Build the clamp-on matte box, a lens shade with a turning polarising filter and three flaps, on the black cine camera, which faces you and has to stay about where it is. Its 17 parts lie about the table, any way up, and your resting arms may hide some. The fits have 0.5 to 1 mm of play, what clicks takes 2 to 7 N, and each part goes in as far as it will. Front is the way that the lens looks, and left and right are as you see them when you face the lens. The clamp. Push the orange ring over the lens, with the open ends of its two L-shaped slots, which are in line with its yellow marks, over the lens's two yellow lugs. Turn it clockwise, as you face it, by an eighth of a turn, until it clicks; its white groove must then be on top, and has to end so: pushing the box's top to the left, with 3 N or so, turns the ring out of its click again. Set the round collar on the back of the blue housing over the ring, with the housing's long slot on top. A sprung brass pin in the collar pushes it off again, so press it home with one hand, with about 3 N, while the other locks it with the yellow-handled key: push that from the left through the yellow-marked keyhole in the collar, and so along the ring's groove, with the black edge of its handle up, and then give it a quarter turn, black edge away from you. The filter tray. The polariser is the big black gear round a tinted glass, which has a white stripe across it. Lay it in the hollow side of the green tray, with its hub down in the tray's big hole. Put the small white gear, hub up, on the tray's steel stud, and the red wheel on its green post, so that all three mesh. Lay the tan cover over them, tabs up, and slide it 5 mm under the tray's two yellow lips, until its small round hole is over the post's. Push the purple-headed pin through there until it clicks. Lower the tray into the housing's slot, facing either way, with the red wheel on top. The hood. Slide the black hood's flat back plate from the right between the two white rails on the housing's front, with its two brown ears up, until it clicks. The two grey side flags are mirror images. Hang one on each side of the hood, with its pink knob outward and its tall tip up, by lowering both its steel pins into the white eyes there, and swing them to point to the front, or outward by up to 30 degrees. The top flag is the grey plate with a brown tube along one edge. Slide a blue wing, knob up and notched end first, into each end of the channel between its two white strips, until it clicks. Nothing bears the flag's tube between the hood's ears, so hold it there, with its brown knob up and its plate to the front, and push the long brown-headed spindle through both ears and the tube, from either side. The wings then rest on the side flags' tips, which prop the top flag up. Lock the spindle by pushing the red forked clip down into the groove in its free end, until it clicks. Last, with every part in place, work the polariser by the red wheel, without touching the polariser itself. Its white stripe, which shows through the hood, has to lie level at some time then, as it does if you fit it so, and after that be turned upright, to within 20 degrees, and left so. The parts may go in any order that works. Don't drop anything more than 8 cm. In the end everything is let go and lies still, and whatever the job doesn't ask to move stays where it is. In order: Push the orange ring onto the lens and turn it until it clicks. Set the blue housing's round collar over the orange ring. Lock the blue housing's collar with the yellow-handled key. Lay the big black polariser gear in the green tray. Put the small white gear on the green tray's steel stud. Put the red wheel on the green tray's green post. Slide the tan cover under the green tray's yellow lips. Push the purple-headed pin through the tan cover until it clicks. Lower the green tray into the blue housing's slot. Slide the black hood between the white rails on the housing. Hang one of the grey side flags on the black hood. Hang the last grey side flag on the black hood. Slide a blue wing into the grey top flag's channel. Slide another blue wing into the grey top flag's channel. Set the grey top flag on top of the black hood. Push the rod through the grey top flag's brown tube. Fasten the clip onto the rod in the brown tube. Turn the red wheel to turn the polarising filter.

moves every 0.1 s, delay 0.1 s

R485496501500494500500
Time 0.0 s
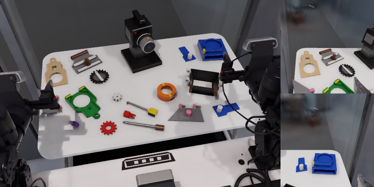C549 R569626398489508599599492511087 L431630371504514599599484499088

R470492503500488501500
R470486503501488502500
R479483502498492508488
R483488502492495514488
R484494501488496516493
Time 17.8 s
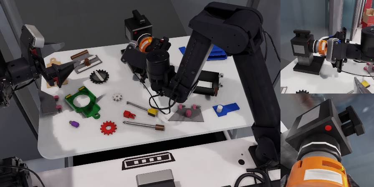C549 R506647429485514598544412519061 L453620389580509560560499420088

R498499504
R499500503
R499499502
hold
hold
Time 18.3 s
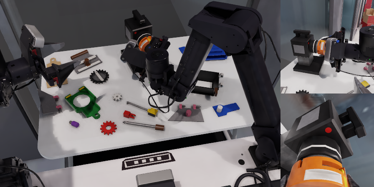C549 R505647430485514598544412519061 L453620389580509560560499420088

R499500501497500507490
R499500501494499514490
R499500501492499518490
R499500500492499520490
R499500500492499521490
R499500500492499521490
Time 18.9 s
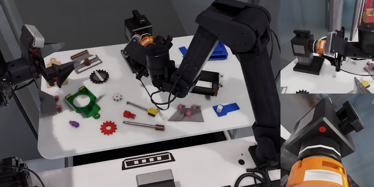C549 R505647430482519596561425527061 L453620389580509560560499420088

R499500500492500520490
R499500500491500520490
R499500500491499521490
R499500500492499521490
R499500500492500521490
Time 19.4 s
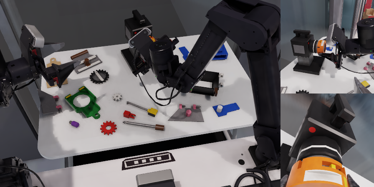C549 R505647430475525593579450535061 L453620389580509560560499420088

R499500500491500520490
R499500500493499516490
R500500500495499512490
R500500500497500507490
R500500500499500504490
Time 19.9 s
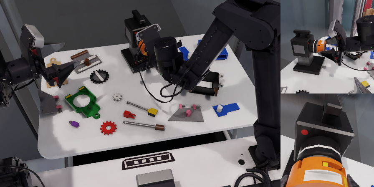C549 R505647430469528591588473539061 L453620389580509560560499420088

R500500500
hold
R500499501500500501490 L511507500505505503500
R500499500500500499490 L523515499510511506500
R500499500500500499516 L529518498513514508460
R500500500500500499516 L529518497515515509460
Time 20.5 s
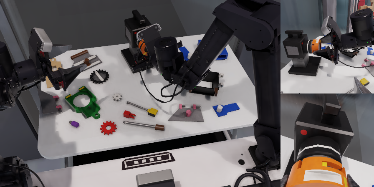C549 R505647430468528591588474539063 L458624389584510553553506415081

R505495487499498499512 L529517498515515509471
R511491474498496499500 L529518498515515508489
R521485480496498499509 L526517497513514507500
R528484492494501498509 L523516497511512507500
R530487499493503497505 L520513497509510506500
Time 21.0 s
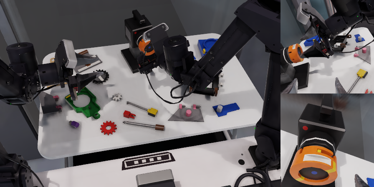C549 R510642424465531589587476542082 L471632389593512534529530409045

R532495503492504497500 L519514497508510505500
R535501507491505497500 L519515497508510505500
R536502508491506497500 L519515497508510505500
R535503508491506498500 L520515496508510506500
R535502509491507499500 L520515497509510506500
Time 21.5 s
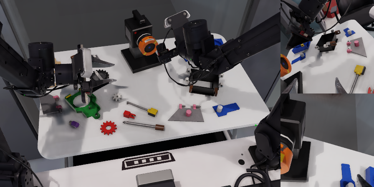C549 R527639428474542587590479537084 L481638389596517521511544411045

R534503510491507500500 L519516497508510506500
R534504510491507501500 L518516497508510506500
R535506509491507501500 L518516497508510506500
R534506509492508501500 L518516496507509505500
R533508509492508501500 L511511497504506503500
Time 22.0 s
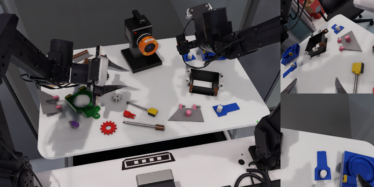C549 R544640434485553583595485527084 L490644388597523507493557418045

R533511509492508502500 L504505497501502502500
R532514509491508502500 L500502498
R528519509491507503500 L500502498
R523522508492505504500 L500501498
R518521506493504503500 L500501498
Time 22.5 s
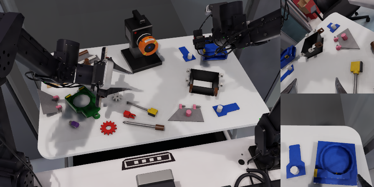C549 R560646439493563577599493515084 L492646388597526505489559420045

R514516506495503502500 L500501498
R507508504497502501500
R504508504498501501500
R502509506498500501500
R503510506497500501500
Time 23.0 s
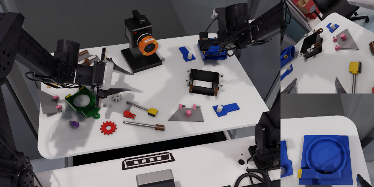C549 R565653442494568573599497511084 L492646388597526505488559420045

R501506506
R501505505499500501500
R501506505
R502505506499500501500
R501505506498500500500
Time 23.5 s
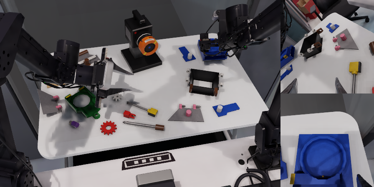C549 R566656444493570571599500510084 L492646388597526505488558420045

R501503503
R500503499
R500502499
hold
hold
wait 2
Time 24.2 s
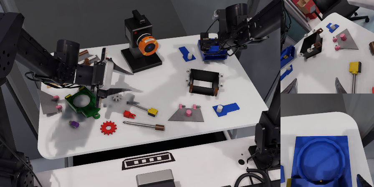C549 R566657445493571570600500510084 L492646388597526505488558420045

hold
hold
R499506506
R499511511
R499511512
R499505510
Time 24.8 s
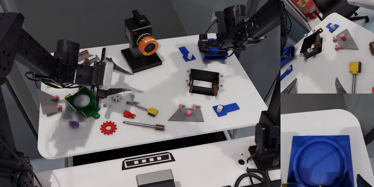C549 R566661447493572569600500510084 L492646388597526505488558420045

R499502509
R499503508
R500504508
R500504507
R500501505
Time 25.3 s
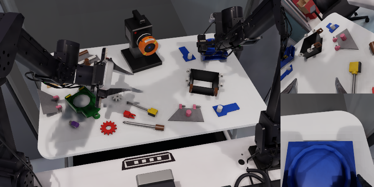C549 R566664451493572569600500510084 L492646388597526505488558420045

R500502505
R500503506
R500503504
R501501502501500500476
R501501500501500500476
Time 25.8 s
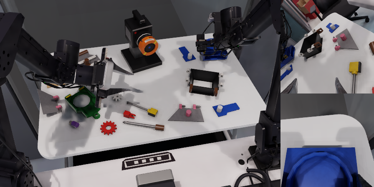C549 R566665453493571570599500510080 L492646388597526505488558420045

R501501499500500500486
R501501499500500500490
R501502499500500500490
R501501499500500500490
hold
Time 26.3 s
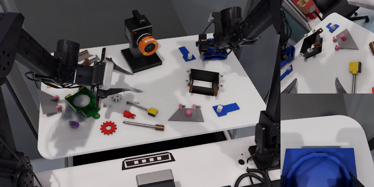C549 R566664453493570571600500510071 L492646388597526505488558420045

hold
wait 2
R499487497497500501490 L511503500
R497472494494498502490 L522505501
R496472496495498502490 L520505502
R490470493495497503490 L514505504
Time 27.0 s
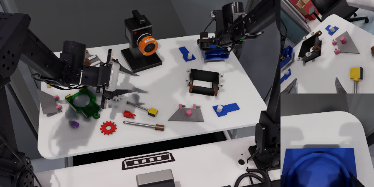C549 R566660451491575566599502511071 L497647387597526503487559420045

R486471484491496504490 L513504504
R483466480489496505490 L515505504
R486475487494497504490 L510502504
R484483482493497503490 L504501504
R480484476491496504490 L501501503
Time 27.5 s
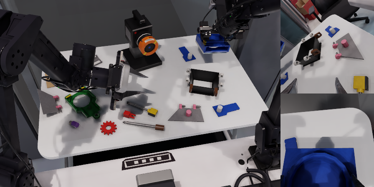C549 R561650444485583554599508515071 L503648387597526504487559420045

R476478472490496505490 L501501503
R482482482494497504490 L501501503
R483488480493497504490 L500501502
R480489475491497504490
R475487470490496505490
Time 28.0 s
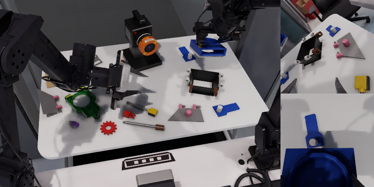C549 R554646432479589540597515518071 L503648388597526504488559420045

R481489480493497505490
R483491479493497505490
R480492474491497505490
R474491468489496505490
R480492478493497504490
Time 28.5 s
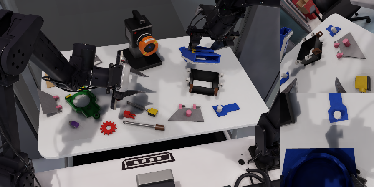C549 R545644420472593524595523521071 L503648388596526505488559420045

R482494478493497504490
R479495474491497505490
R474496466489496506490
R481495476492497505490
R483498476492498505490
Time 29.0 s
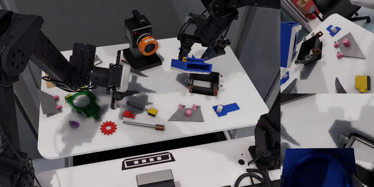C549 R536643407466594508592532522071 L503648388596526505488559420045

R481501474491497504490
R478501471490496505490
R481500475491497505490
R489499485494499503490
R491500488495499503490
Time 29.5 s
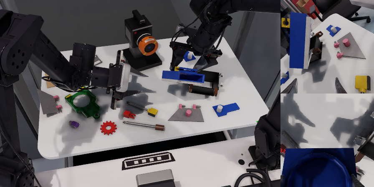C549 R529644397462592495590538522071 L503648388596526505488559420045

R490501487495499503490
R489501486495499503490
R490500489496499503490
R491500492496499503490
R491499492496499503490
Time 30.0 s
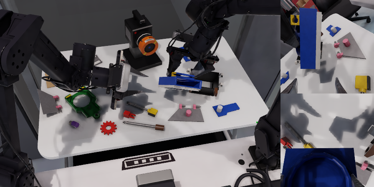C549 R527646392460591489589541521071 L503648388596526505488559420045

R491499492497499503490
R492499491497499502490
R493499493497499502490
R494498495498499502490
R495497496
